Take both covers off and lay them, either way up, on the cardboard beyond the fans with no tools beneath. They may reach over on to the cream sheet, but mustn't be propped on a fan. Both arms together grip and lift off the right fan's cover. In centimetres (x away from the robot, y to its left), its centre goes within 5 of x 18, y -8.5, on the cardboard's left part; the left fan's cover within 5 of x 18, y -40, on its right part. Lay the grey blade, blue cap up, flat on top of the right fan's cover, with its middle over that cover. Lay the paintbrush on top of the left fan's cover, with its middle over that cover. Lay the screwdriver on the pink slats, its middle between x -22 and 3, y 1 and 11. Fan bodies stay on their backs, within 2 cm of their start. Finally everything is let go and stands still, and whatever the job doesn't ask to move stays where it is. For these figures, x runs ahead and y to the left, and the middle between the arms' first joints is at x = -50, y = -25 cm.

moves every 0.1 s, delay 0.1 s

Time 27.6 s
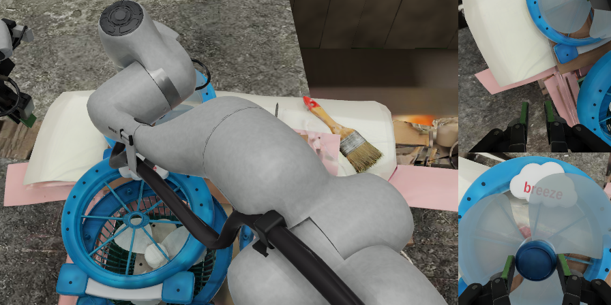C560 R459721409501597525596492526063e525634295 L405692379518598507591486461025e422581267

R498493502501500501508
R498484502
R504466500 L508500500500499500500
R509451498 L517501500499498501500
R534453494499498500500 L538502500499497502500
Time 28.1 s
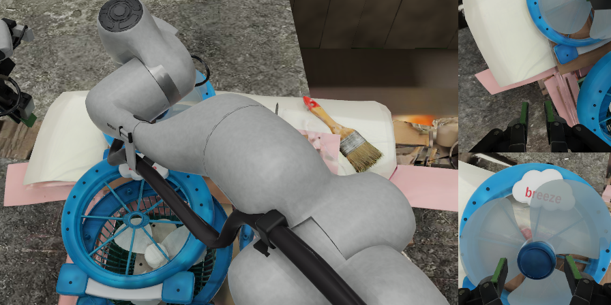C560 R459716410500596527596493526076e526631295 L405692379518598508591486461025e422581268

R557462488497496499500 L557503499499497503500
R580478483496494499500 L574504498498496503500
R592489480496493500500 L583504495498495504500
R595496475495493500500 L585504493498494504500
R594498472495492501500 L584504493498494504500
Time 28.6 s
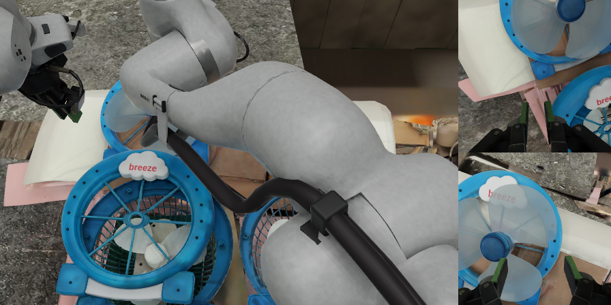C560 R480704412500596526596493528076e535614292 L429693382515599506593488466025e427581268

R591497471496492502500 L583504493498494504500
R588496472496492503500 L581505494498494504500
R588495473497493503500 L581505497498494504500
R587495475497493503500 L582505500499494504500
R587495477498493504500 L583505503498493504500
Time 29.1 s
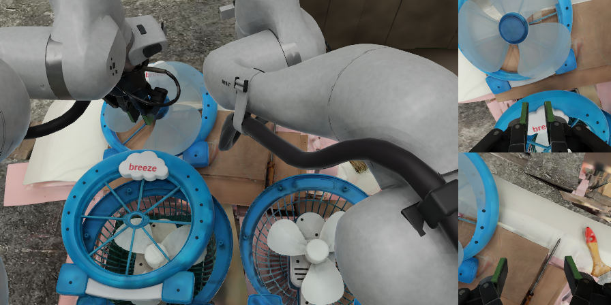C560 R516704408499598522594493535076e551599288 L462694381510599504596492473025e436582270

R586495479498493504500 L583505504498493504500
R586494481498493504500 L583505504497494504500
R585494483499493504500 L583506504496494505500
R584494485499493504500 L583507504496494505500
R584494486499493503500 L583509505496494505500
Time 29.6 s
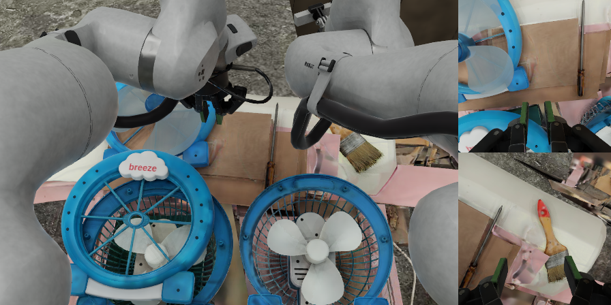C560 R550704403496598518591496541076e564592284 L495695382505600504598496480025e446588277

R583495487499493503500 L572520506496494505500
R582495488499493503500 L561530506496495504500
R573495488498494504500 L542543507497496503500
R564495489498494504500 L527551507498498503500
R545494492498495504500 L512554507498499502500
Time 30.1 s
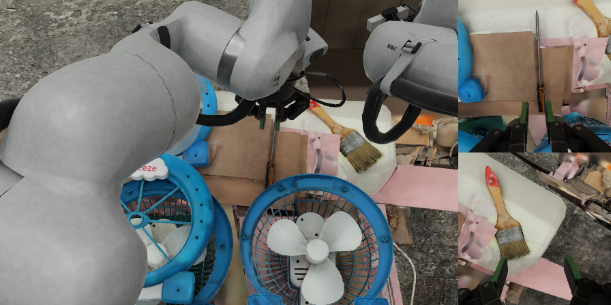C560 R583703400495598517589497546076e575590282 L521704382502600501599499486025e457599286

R530494496499495504500 L505553507
R513494500499496503500 L501543507
R503494503500497503500 L500532506
R499494504500498503500 L500517505
R498494504500498503500 L500506504
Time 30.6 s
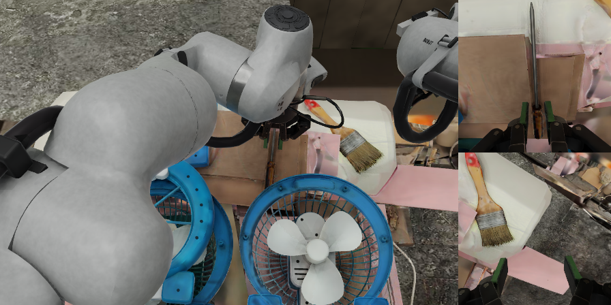C560 R594703398494599516587497549076e579589281 L523722383501600498599499487025e461608293

R500494504500499503500 L500500503
R500494504500499503500 L500498503
R501494503499499503500 L499498502
R502496503 L498499502
R502499502 L498500501
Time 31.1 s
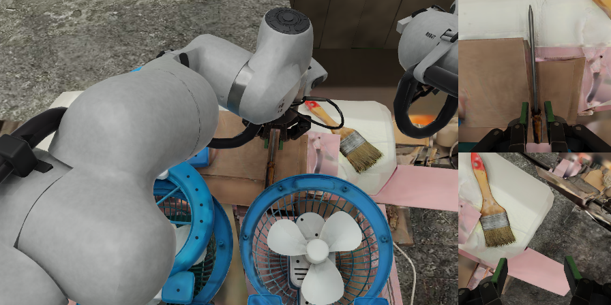C560 R593702398492598515587499550076e579589281 L523723384501600499599499487025e461609293

R502501502
R501503501
R501504501
R501504501
R501503502
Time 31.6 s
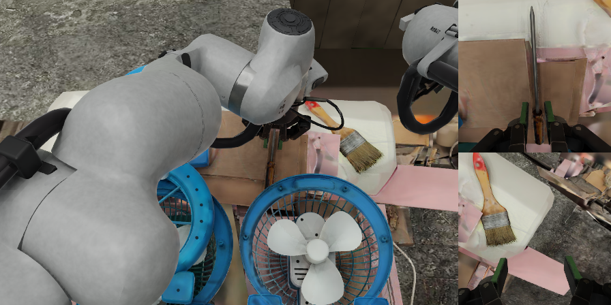C560 R593701399491598515586501550076e579590282 L523723384500600500599500487025e462609293

R500502502
R500501502
hold
hold
hold
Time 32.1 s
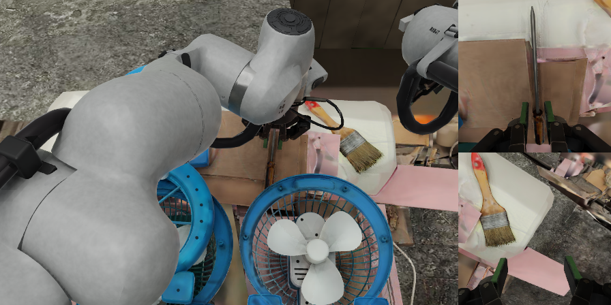C560 R594702399491599514586501550076e579590282 L523723384500600500599500487025e462610293

hold
L501505500
L502511501
L503519502
L504526502
L503527502
L503526502
L501520502
L500516501
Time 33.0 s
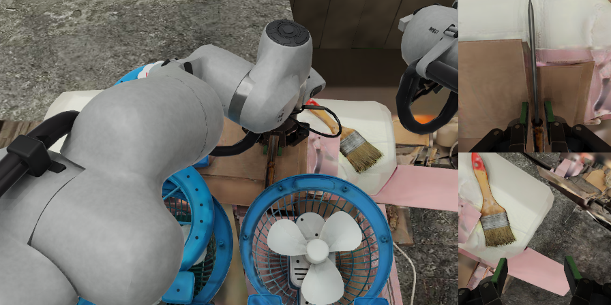C560 R594702399491599514586501550076e579590282 L523729384500600499599499487025e463612294

L500516500
L500516501
L500516501501500500476
L500516501501500500476
L501517500500499500479
L502515498500500500490e503507503
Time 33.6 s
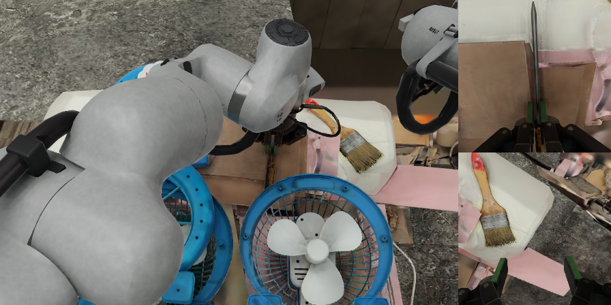C560 R594702399491599514586501550076e579590282 L522729384500600500599500487006e463612294

L501515498
L500513498
L500513498
L500513498
L500513498
L500513498
L500513498
L500513498
L499504499
L499495500
L498472502
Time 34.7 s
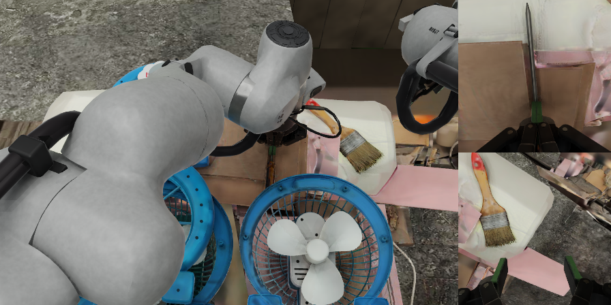C560 R594702399491599514586501550076e579590282 L523729384500600500599500487000e463612294

L496449503
L478431498499499497500
L460420490497499494500
L437429478495499490500
L422443465494499487500
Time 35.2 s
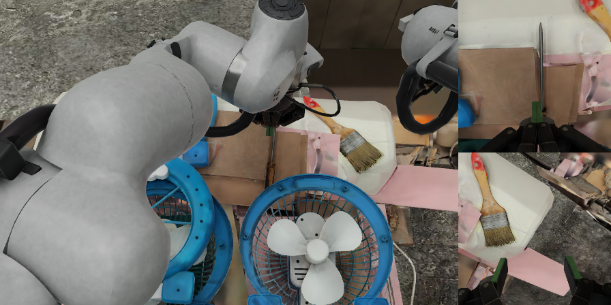C560 R594702399491599514586501550076e579590282 L519713388503600503599497488000e458605290

L413458454493499485500
L412467449494499484500
R491503502500499500470 L414474446496499483500
R482505504500498500470 L416478446497499483500
R460511510500495499474 L418484446498499484500
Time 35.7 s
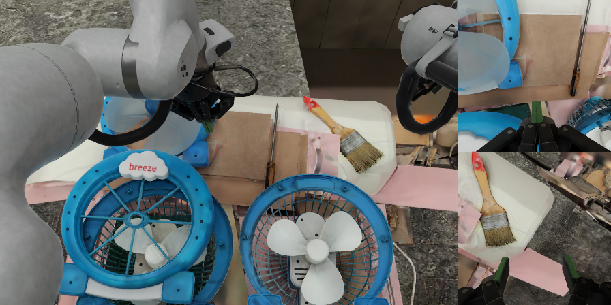C560 R593702399491599515586500551067e579590282 L487700379521598496597479492000e441587277

R441517515500492499484 L419487447498499484500
R426524520499490499494 L421490448499499484500
R420528523499489499500 L422491449498499483500
R433534524499490498500 L423490449498500483500
R447538525499492498500 L425489451498500483500
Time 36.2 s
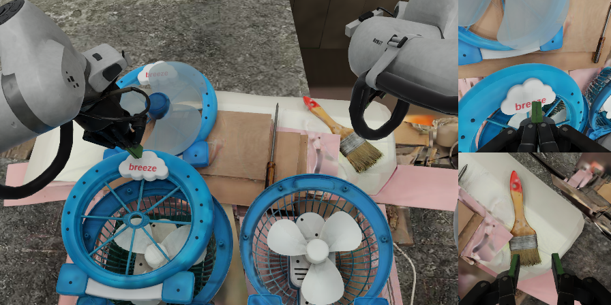C560 R568708402489599513580501560046e573593286 L455699363538592494592462496000e430579264

R468545523499495498500 L427488454498499482500
R482549522 L429488456498499482500
R494544519 L430491459499499481500
R499537517 L432495461499499480500
R501523514 L443516467500499482500
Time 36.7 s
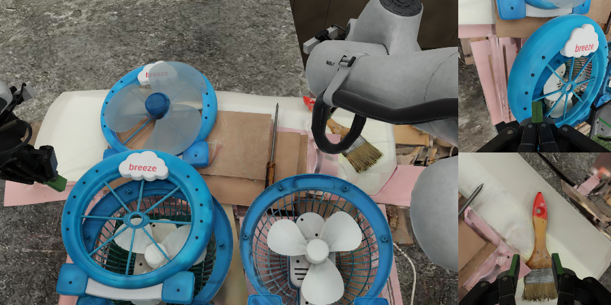C560 R556723406489599511577501564046e569602294 L422699346554584492584446500000e422577259

R501511512 L453537473500499484500
R500503510 L475561485500500488500
R500500508 L494577493500501491500
R500500507 L509584502501501493500
R500501505 L516585506502501495500
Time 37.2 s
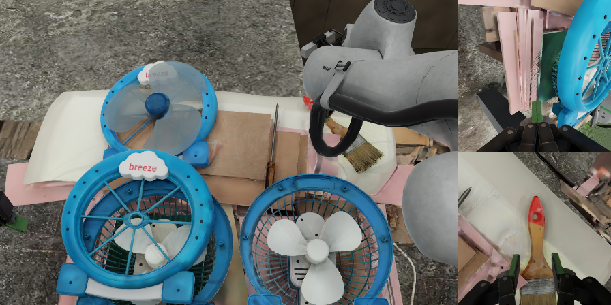C560 R555727408490599512577500564046e568605297 L406716334564576492577436502000e413583267

R501503503 L525572507502501496500
R501503501 L532559508503501497500
R502501499 L532539509503500497500
R501500498 L529523510503500498500
R501498498 L519509510503500498500
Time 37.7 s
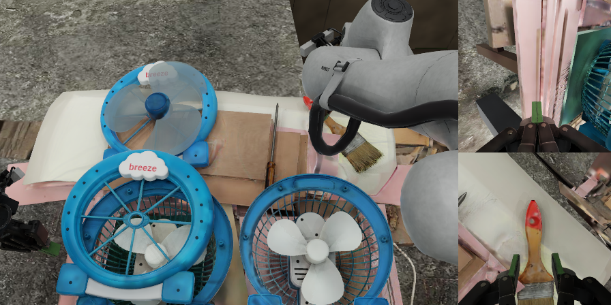C560 R556728410490599513577499564046e569607298 L414742332565575490575434502000e408594281

R500498497 L512501509504499498500
R499498497 L508497509504499498500
R499499497 L506496508504499497500
R500499498 L507495507503499497500
R500499498 L507495507503499497500
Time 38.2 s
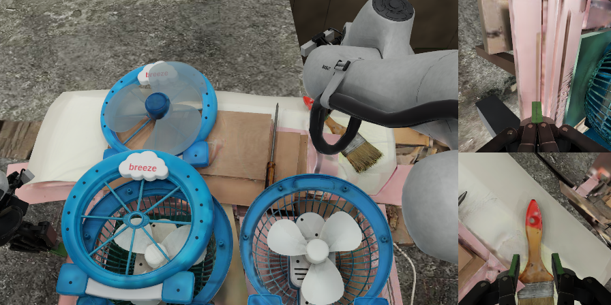C560 R555728409490599512577500564046e569607298 L416744333565575490576435501000e408595283

R500498499 L506496506502499498500
R500498499 L504496504
R500498499 L502497502
R500498499 L500497501
R500498499 L499497501
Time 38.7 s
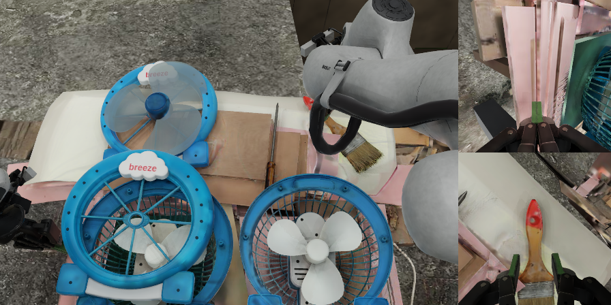C560 R555728409490599512577500564046e569607298 L418744335566574492575433500000e408595283

R500499499 L499498500
L500498500
L501498499
L501498499
L501498499
L500498499
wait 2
L501499498
hold
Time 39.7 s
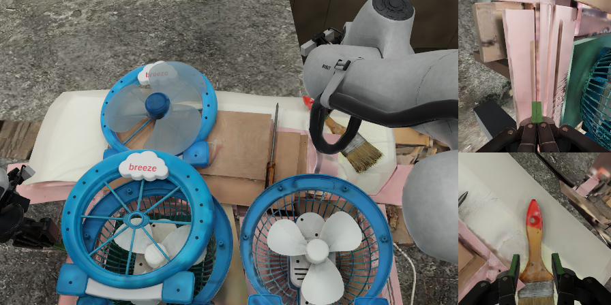C560 R555728409490599512577500564046e569607298 L418743335567574493574433500000e408594282

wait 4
R500507501 L492495500
R499513504 L485489501
R498521507 L479469504499501502535
R497528510 L474451506498502504535
R497530511 L479430509496503508531
R497529514 L486416511495504511521
R498524516503501500500 L498410512494505513512
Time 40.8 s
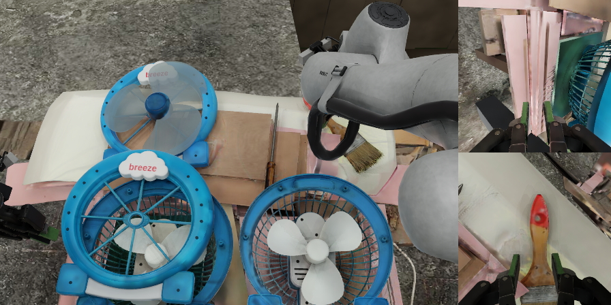C560 R555733407490599509577502564046e569609299 L412729337565575491576435500028e410589276

R498519515504501500500 L508409513494505515500
R499513515504501500500 L529423518494505516500
R499509515504501500500 L545437522493505517500
R499507515504501500460 L563462525493505516500
R499506515504501500460 L574482528493505516500
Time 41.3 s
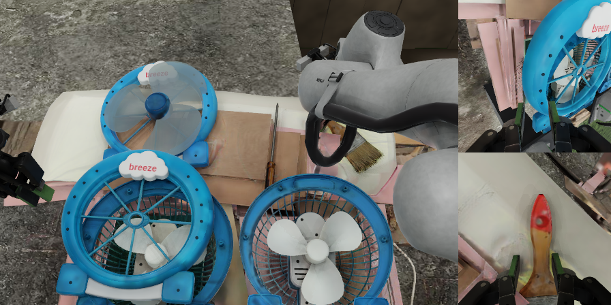C560 R555737407490599509577502564044e568611301 L420698343552584483585447500035e421578261

R499506514503501500460 L579496530493505515500
R499507514503501500468 L579504532494504514500
R499507512503501500476 L578507537495504514500
R499507510502501500476 L577509541496504514500
R506503506501500500476 L578511543496504514500
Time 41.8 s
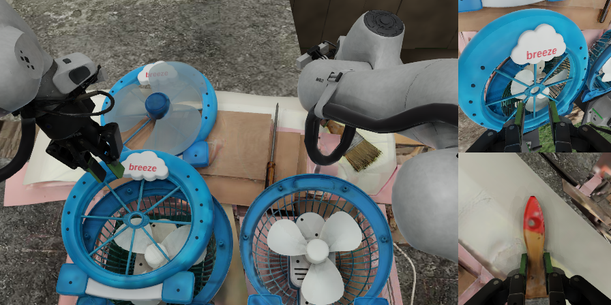C560 R554737409490599511577501564024e568612301 L451692350538588472592460498035e430578263

R514499504 L580511545496504514500
R519484503 L583515543495504513500
R524470502 L584518541494504513500
R532456498500504503490 L584525538494504513500
R537445493498508505490 L585531536494504513500
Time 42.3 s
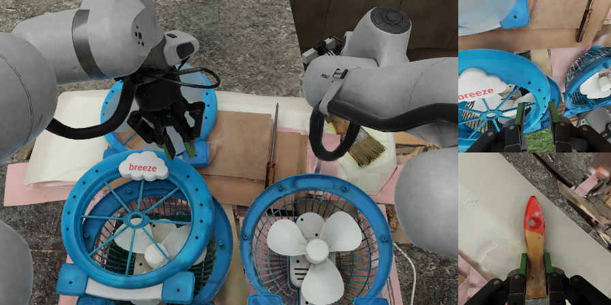C560 R557736412490599513578499563024e569612302 L479693360524591467596473496035e437584274

R554445484496518511490 L585539533494504513500
R567449477494527516490 L584544530494504513500
R570458474494530517490 L572552523495503512500
R566466472493530517490 L560558517497502510500
R544474475494523514490 L540562508498501507500
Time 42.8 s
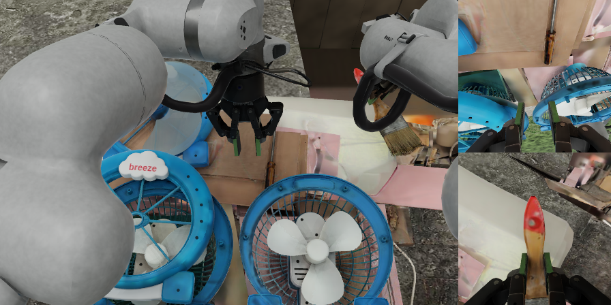C560 R582721413483597515591510540024e579606297 L511703366508590458599487492035e453604292

R525479478495517512490 L524563501499500505500
R505483483497509508490 L511552499500500503500
R494486486497505506490 L506542501
R490487487497502505490 L504529504503500501500
R490487487498501504490 L503520504503500501500
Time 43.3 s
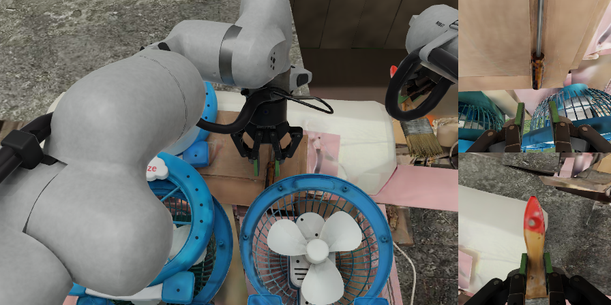C560 R594718411478596516596518522024e585604295 L519719365505589455599491492035e459616298

R491487487498500504490 L503515504503501501500
R491487487498500504490 L503513504503501501500
R492488488498500503490 L503513504503501501500
R495492490 L503513504503501501500
R498496493 L503512502
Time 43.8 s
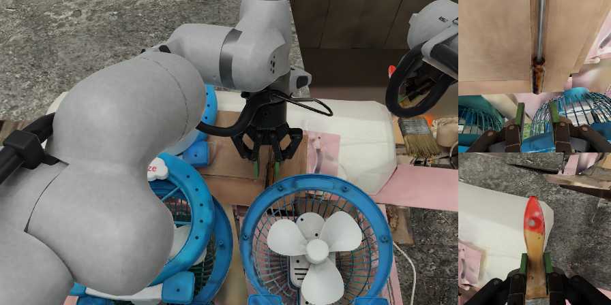C560 R592715409475596515595521521024e585603294 L519720365505590456599491492035e460616298

R500500496 L503510501
R501502499 L502507501
R501503501 L501503501
R502502502
R502501503 L500498502
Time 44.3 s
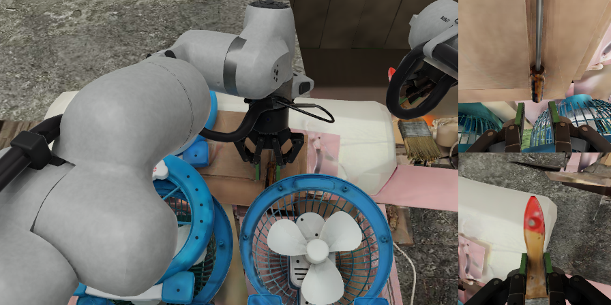C560 R591714407475596514595522521024e585601292 L519724365503590457599492491035e460617298

R502501503 L500498502
R501501503 L500498502
R500501503 L500498501
R500501503 L500498501
R500501503
R501501503
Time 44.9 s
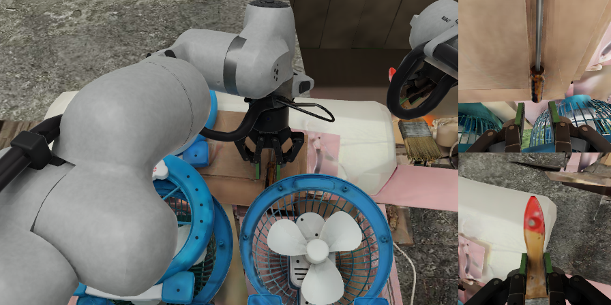C560 R592714407475596514595522521024e585601292 L520723366504590458599492491035e460617298

R501501503
R501501503
R501501503
R501501503
R501501503
R501501503
R501501503
R501501502
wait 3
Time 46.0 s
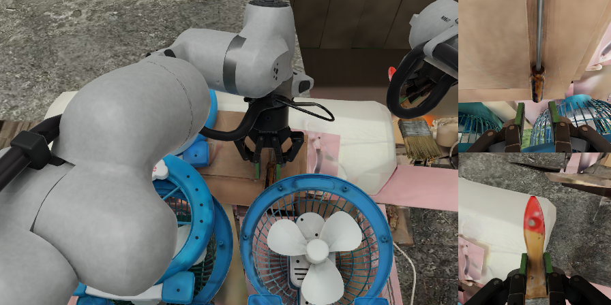C560 R592714408475596514595522521024e585601293 L519723366503590457599492491035e460617299

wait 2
L501505499
L503511497
L504518495
L504524493
L504525492
L503524492
L501519492
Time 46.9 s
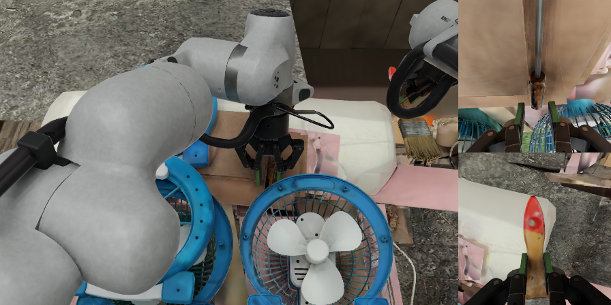C560 R592714408475596514595522521024e585601293 L520728364503590456599492491035e461619299

L500514493
L500509495
L500506497
L500504498502500500465
L500503498502500500465
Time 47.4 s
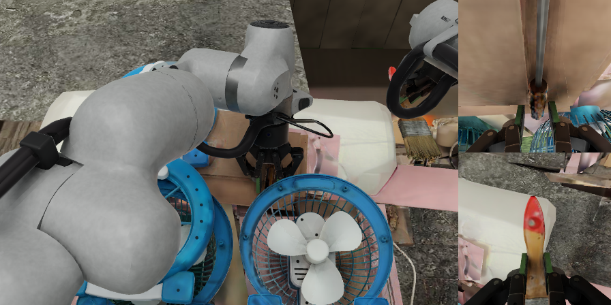C560 R592714408475596514595522521024e585601293 L520732362503589455599492491033e461620299

L500501498502500500469
L500501498501500500480
L498501498501500501481
L498501498500500501481
L498501498500500501481
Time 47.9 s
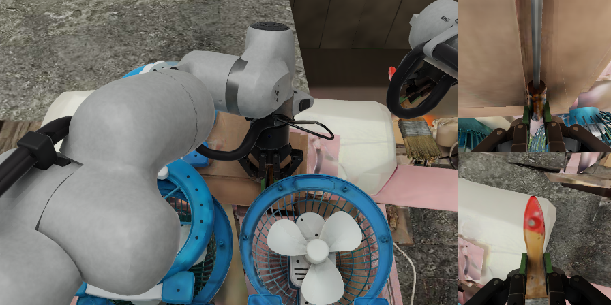C560 R592714408475596514595522521024e585601293 L521733362504590457599491491019e461619299

L498501499
L498501500
hold
hold
hold
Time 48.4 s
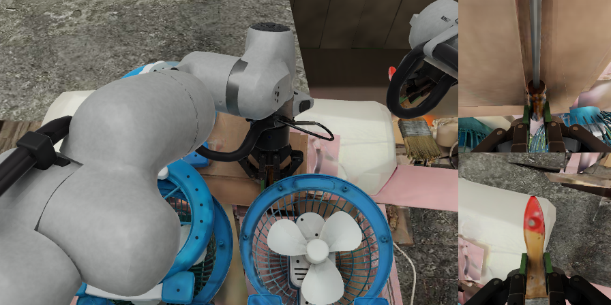C560 R592714408475596514595522521024e585601293 L521733361504590457599492491019e461618299

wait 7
L499493503
L500485506
L500472509
L500458512
L499440515
L498428516
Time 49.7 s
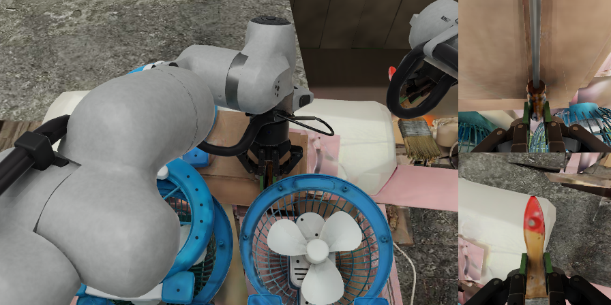C560 R592714408475596514595522521024e585601293 L520730362503590457599493491019e461618298

L482427512499500496490
L465430507498500493490
L443442499497499489490
L427451489495500486490
L420461477494500484490
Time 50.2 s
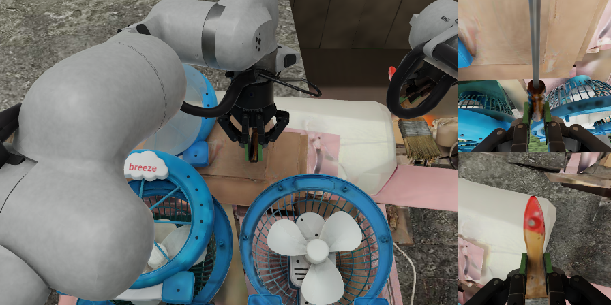C560 R592714408475596514595522521024e585601293 L509707368506591459599490492019e454607294

L419467469495500483490
L422473461496500482490
L426478457498500482490
L428483454499500482490
L430487453499499482490
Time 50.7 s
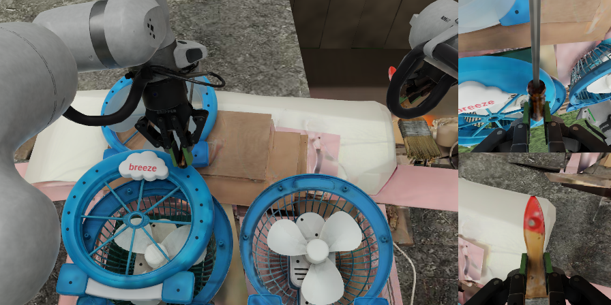C560 R592714408475596514595522521024e585601293 L476699358521586453596474495019e437592284

L432489453500499482490
L433489455501499482490
L433489457501499482490
L434488458501499482490
L435487459500500482490
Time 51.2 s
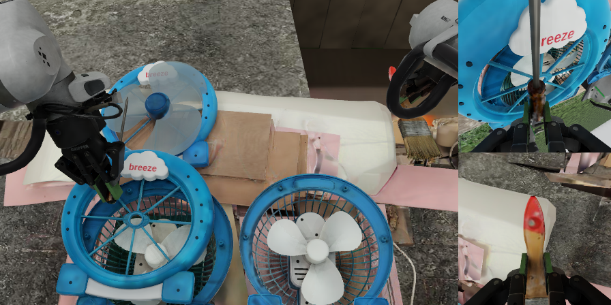C560 R592714408475596514595522521024e585601293 L445699341536580452591458498019e427583272

L435486460500500482490
L436488462500500481490
L435491464500500481490
L442510466501500483490
L449528469501501485490
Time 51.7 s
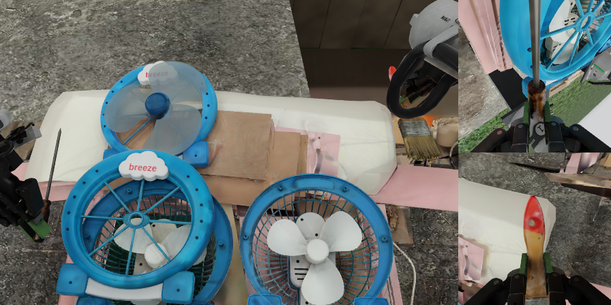C560 R592714408475596514595522521024e585601293 L418699323552571452581442502019e419581267

L468553476500503490490
L484572484500504493490
L500582493500504496490
L509584497501505497490
L520572503501504497490
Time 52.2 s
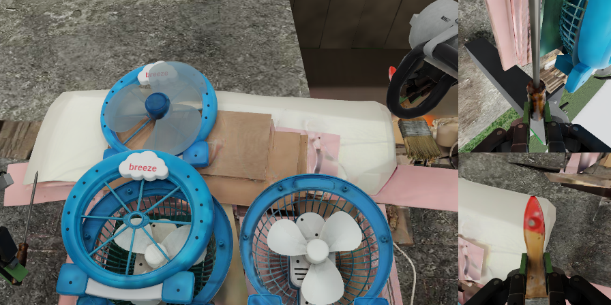C560 R592714408475596514595522521024e585601293 L407720311558566453576435503019e411587273

L530559508502503497490
L532540513503502496490
L529525515503501496490
L520511516503500496490
L513503516504500497490
